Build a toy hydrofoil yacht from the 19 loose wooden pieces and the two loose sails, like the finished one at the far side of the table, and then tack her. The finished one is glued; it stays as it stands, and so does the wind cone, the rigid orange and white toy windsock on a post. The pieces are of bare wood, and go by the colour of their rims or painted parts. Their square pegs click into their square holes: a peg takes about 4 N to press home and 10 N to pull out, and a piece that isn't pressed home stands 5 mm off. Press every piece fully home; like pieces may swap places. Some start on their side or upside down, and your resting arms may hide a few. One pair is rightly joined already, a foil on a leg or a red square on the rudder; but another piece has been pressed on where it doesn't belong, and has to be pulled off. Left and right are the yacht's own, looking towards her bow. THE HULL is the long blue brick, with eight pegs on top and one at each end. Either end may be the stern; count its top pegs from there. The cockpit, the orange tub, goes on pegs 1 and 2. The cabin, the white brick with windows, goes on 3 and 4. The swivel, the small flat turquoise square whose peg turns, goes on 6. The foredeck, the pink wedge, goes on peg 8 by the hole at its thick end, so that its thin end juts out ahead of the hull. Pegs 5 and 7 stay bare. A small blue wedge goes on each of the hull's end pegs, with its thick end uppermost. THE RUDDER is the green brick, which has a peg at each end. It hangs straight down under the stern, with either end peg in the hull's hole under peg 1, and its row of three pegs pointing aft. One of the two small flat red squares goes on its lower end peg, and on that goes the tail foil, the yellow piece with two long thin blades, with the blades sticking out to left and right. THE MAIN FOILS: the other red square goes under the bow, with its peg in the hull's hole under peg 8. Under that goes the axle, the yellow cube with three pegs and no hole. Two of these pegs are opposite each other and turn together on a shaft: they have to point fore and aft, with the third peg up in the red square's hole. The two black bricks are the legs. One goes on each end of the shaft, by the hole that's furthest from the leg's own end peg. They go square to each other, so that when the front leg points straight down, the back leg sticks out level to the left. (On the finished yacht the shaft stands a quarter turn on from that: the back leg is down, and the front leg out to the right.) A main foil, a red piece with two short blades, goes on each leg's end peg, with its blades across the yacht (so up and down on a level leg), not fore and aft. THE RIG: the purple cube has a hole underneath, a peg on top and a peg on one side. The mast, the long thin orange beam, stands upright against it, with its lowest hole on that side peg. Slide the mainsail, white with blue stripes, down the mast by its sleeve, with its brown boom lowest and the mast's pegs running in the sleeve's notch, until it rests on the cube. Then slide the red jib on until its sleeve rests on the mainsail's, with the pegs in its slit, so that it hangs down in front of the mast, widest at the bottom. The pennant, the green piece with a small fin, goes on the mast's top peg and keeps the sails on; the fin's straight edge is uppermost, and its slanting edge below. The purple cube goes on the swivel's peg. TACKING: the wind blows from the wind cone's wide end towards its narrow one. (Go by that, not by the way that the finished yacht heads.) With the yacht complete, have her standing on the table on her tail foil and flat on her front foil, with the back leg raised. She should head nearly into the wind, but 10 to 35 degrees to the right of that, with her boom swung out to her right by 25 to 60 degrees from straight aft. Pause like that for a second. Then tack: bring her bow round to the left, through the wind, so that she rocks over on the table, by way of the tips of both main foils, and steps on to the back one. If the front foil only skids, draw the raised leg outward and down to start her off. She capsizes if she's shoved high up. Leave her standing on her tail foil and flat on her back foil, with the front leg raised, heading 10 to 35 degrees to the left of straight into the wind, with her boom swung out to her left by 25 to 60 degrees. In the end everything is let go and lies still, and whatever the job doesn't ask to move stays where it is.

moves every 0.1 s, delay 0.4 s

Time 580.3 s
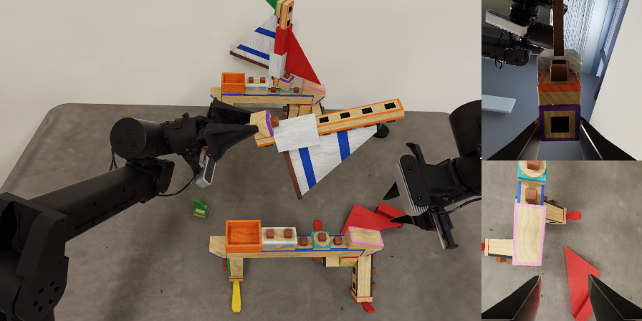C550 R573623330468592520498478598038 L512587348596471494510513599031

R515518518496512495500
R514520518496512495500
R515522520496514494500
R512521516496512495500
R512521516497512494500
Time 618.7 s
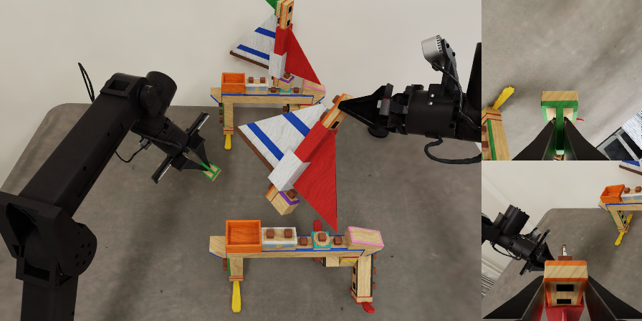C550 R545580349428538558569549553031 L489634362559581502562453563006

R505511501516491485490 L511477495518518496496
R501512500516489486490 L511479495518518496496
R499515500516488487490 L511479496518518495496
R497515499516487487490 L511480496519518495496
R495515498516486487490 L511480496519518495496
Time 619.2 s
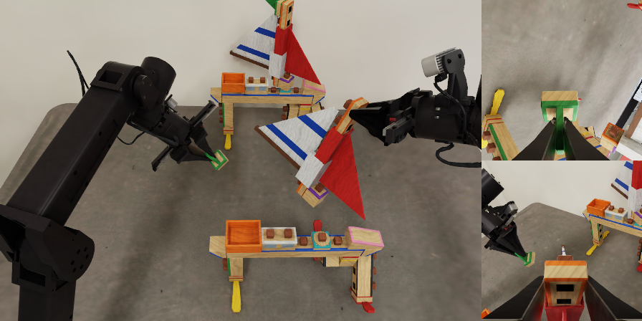C550 R550584351431540560570518569031 L492624360563577506571439534006

R492517497515485488490 L512480497519518495496
R489520496515485488490 L512481497519518495496
R486521495513485489490 L511480496520517495496
R486520494513486490490 L511480495520517496496
R486518494511486491490 L511479495520517496496
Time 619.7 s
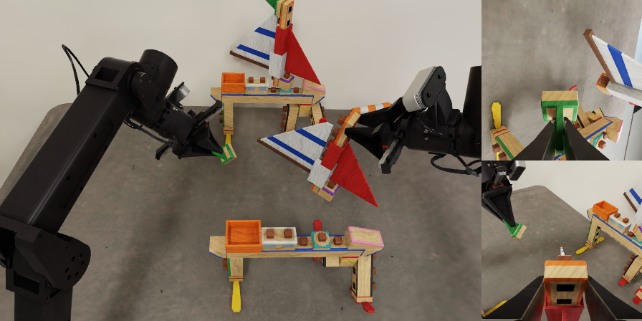C550 R549593350428543555556489582031 L496618358568573507573432499006

R486517494510487492490 L511481495519518495496
R485516493507489494490 L511479495520518495496
R483518492505490495490 L511478495521517495496
R484515492503492496490 L511478494521517495496
R486512494502494496490 L511479494521517495496
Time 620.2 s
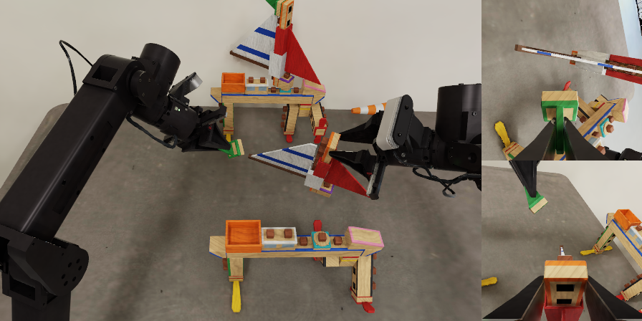C550 R543602348424546546535468588031 L500613356572568508566434465006

R493507497501497498490 L511480493520517495496
R498504500 L510479493520517495496
R500502501 L510479492520517495496
L510479491521516495496
L510481492521516495496
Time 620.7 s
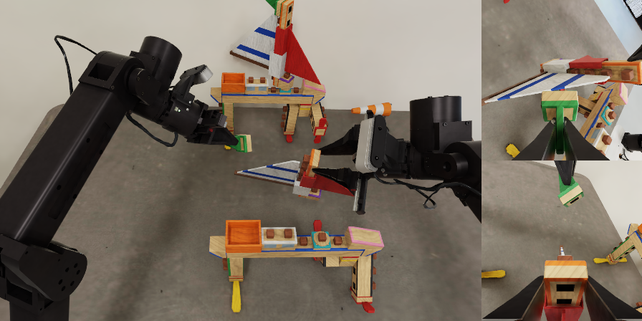C550 R536608345422549538522464591031 L504606354577563508550447432006

L510480493521516494496
L511483493520516495496
L511484493521516495496
L511487493521517495496
L511488494521517495496
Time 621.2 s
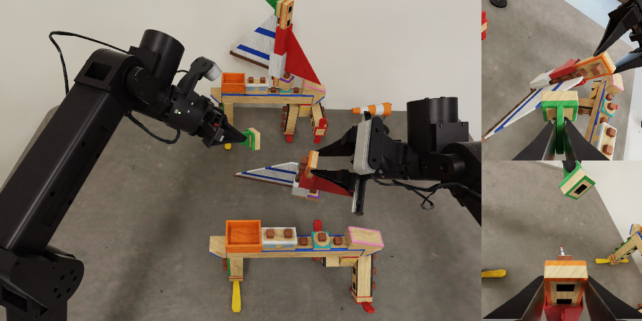C550 R536609345422549539522464591031 L507601351581558508533466412006

L512493495520517495496
L513498496519517495496
L514502497519517495496
L515505498519517495496
L515507498519516495496
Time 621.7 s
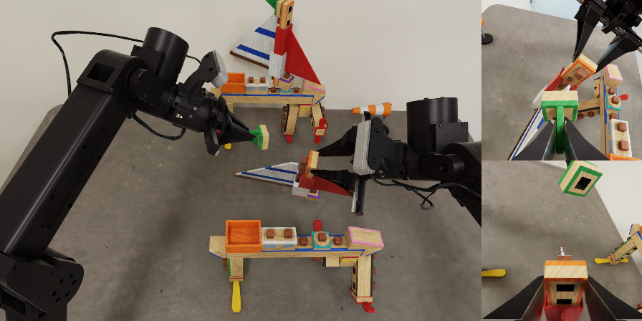C550 R536609345422549539522464591031 L511598350584553505511492401006

L515508498518515495496
L514506498516514495496
L512503498514513495496
L508502497509509496496
L508502497506507496496
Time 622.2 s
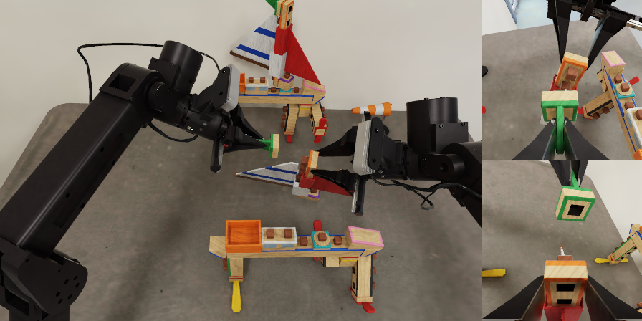C550 R536609345422549539522464591031 L517605350586551500490517402006

L508500497506507496496
L508499496506507495496
L508499496504506496496
L509496496504504496496
L510495495503504496496
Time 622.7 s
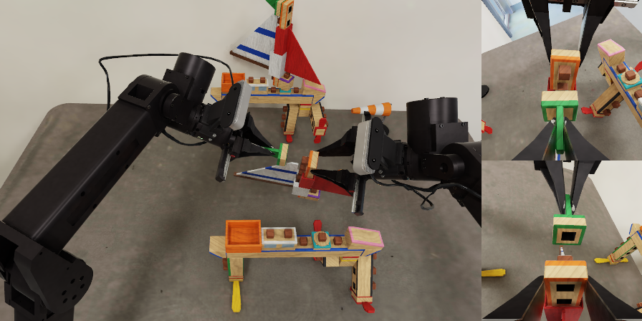C550 R536609345422549539522464591031 L521609350587549496478531408006

L508495495503503497496
L505495496502503497496
R499499499 L503495497501502497496
R499499499 L503494496501502497496
R498498498 L503494496500502497496
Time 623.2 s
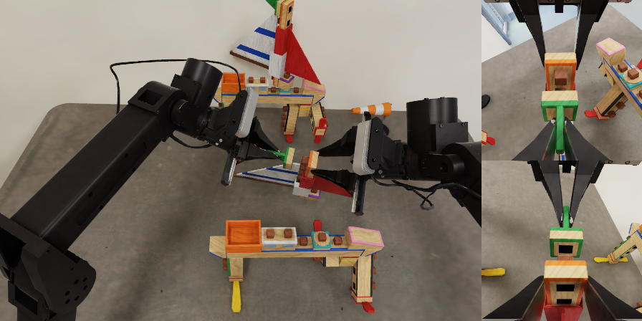C550 R537609345422549539522464590031 L523610349588548495476535410006

R498498498 L503494496500503497496
R499498498 L503495496500502498496
R499499499 L502497497
hold
R502501501
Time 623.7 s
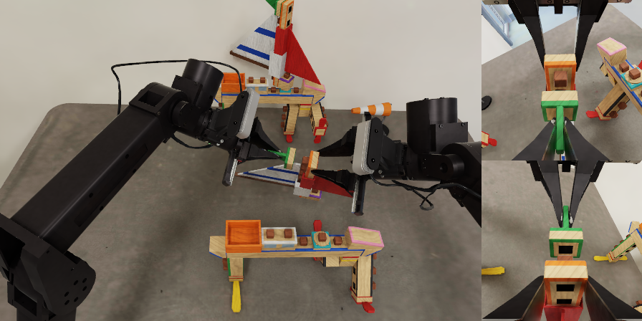C550 R537609345422549539522464590031 L524609349588547495475536410006

R502501501 L498499501
R501501501 L498499501
R501501501
hold
hold
hold
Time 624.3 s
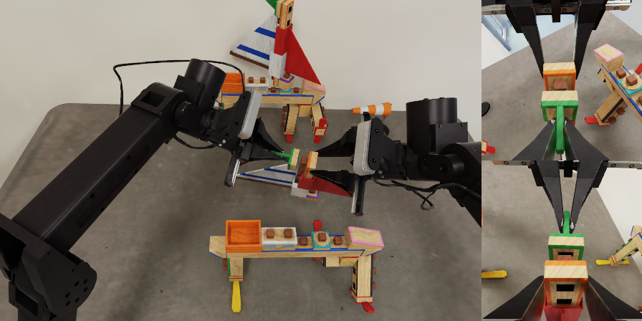C550 R536609344421549538522464591031 L525609348589546493474536410006

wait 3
L501500499500499500496
L503500498500497500496
L503500500
L502501502
L501503502
L501503502
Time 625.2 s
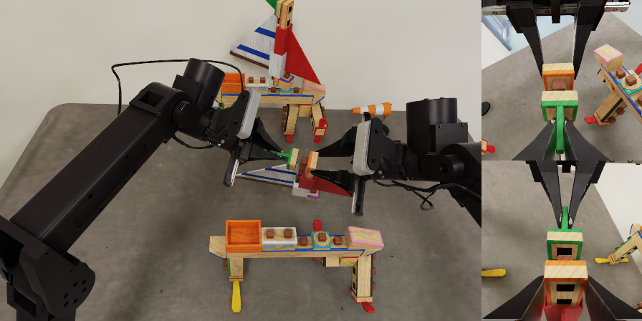C550 R536609345422549539522464591031 L524608347589546494476536410006

L501503502
L501503502
L501502501
hold
hold
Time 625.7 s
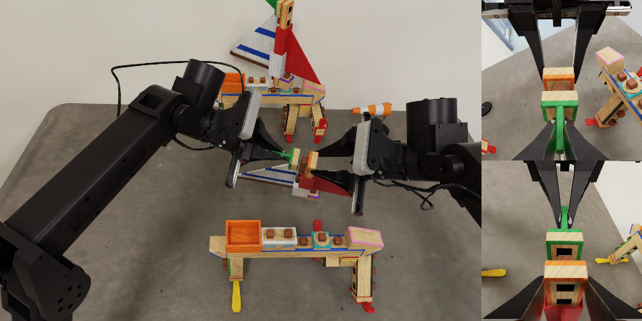C550 R536609345422549539522464591031 L525608347589546495476536410006

hold
L501502500
L501502499499500501496
hold
hold
hold
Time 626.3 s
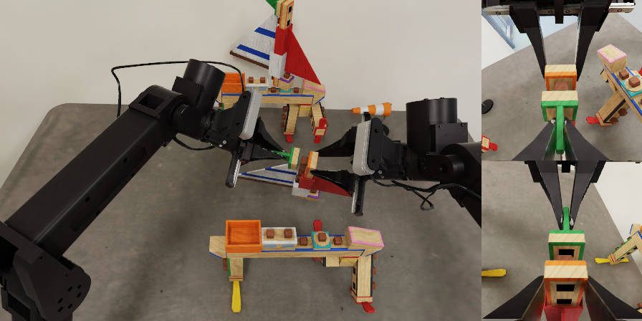C550 R536609345422549539522464591031 L525608348589546496477536410006

hold
hold
L501499500
L502499499
L503500499
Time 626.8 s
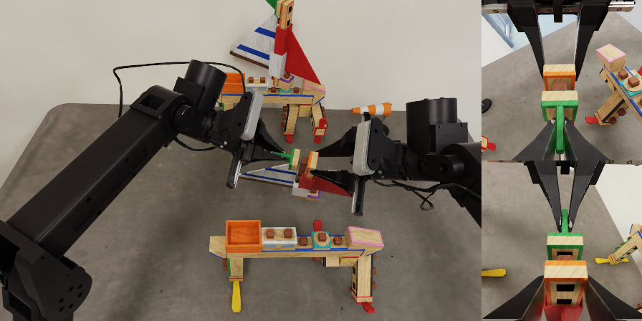C550 R536609345422549539522464591031 L525609347588547496477536409006

L504500499
L504499499
L504499500
L503499500
L503498500
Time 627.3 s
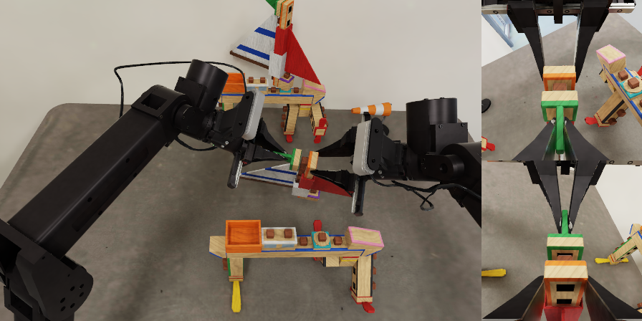C550 R536609345422549539522464591031 L526609347588547495477535409006

L502498499
L500497499
L500498498
L500498497
L501499498
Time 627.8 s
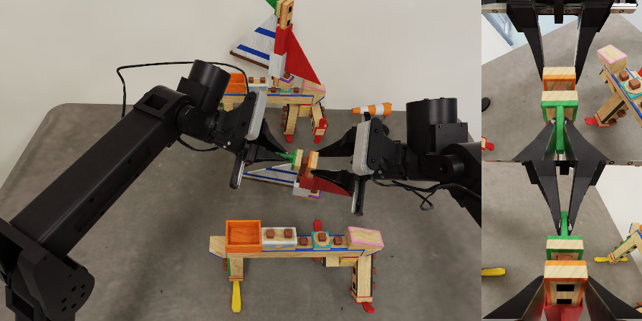C550 R536609345422549539522464590031 L526609347588547496477535409006

L501499499
L502499500
L502499501
L502497501
L502496501
L502496500
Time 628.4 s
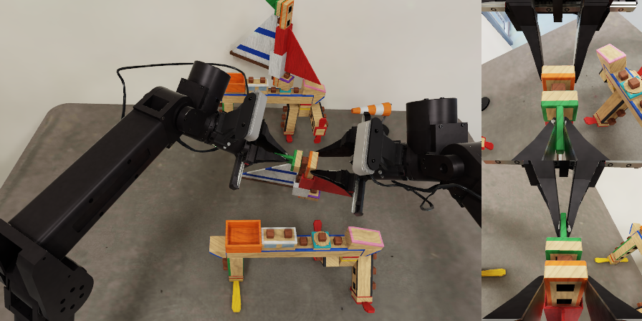C550 R536609345422549539522464591031 L526609347588548496477535409006

L501496498
L501497497
L501498496
L502498497
L503498498
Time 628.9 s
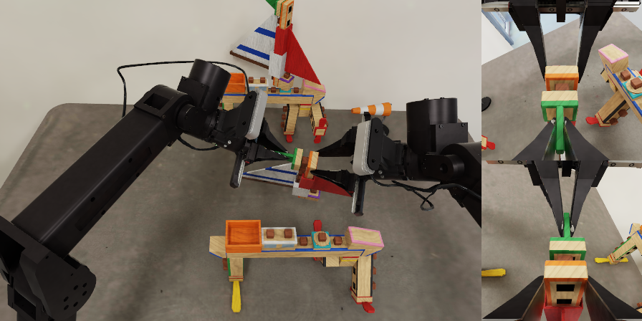C550 R536609345422549539522464591031 L527609348588548496477535409006

L503498498
L503498498
L503498498
L503498498
L503498498
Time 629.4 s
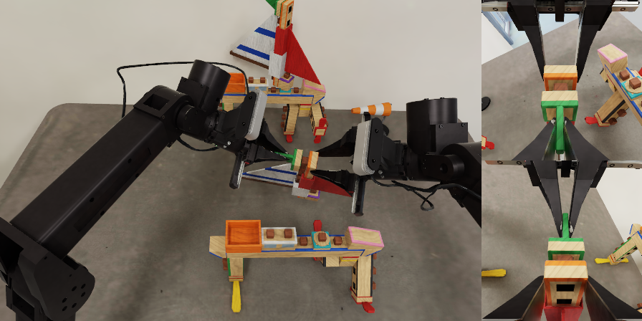C550 R536609345422549539522464591031 L526609348588548496477535409006

L503498498
L502497498
L502497498
L502498498
L502498498
L502498498
L502498498
L501498498
L501498498
L501498498
L501498498
L501498498
L501498498
L501498498
L501499498
L501499498
L501499498
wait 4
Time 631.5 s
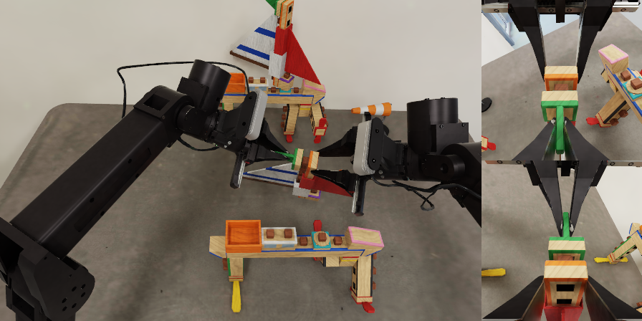C550 R537609345422549539522464590031 L527609348588547497477535409006

L498500500
L495500501
L493501502
L493501501
R502500501 L491503504
R504502503 L491504506
R504502503 L492504507
R504501503 L492505507
R504501503 L492505507
R504501503 L492504507
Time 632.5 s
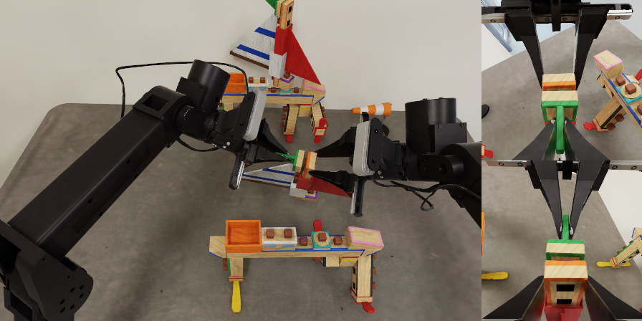C550 R535608344421548537521464591031 L527608346589545494475535410006

R504501503 L492504507500498502496
R503501503 L494504505
R503501503 L495504504
L497504504
R497497497 L498504505
